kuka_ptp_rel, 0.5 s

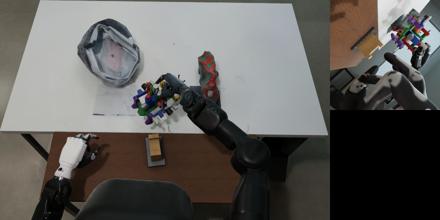R joints -80 -23 69 33 47 32 -4, 622 20 195, 10 97 -22, 99 -9 5, 20, tips -74 92 151, -80 134 160, -83 101 130, -110 121 131, -96 103 84. L joints -4 29 -6 -21 35 5 -3, 427 209 128, 37 -89 -27, 72 10 68, 24, tips 65 98 154, 69 145 159, 74 111 130, 101 133 132, 88 112 84. Camera 28 -40 1102, 49 2 -87, 5 -100 1

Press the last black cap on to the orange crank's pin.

R: PTP_REL {A1 0.15, A2 6.59, A3 7.35, A4 10.18, A5 9.80, A6 -4.02, A7 -12.28}
R: GRIP(0.0)
L: GRIP(29.5)
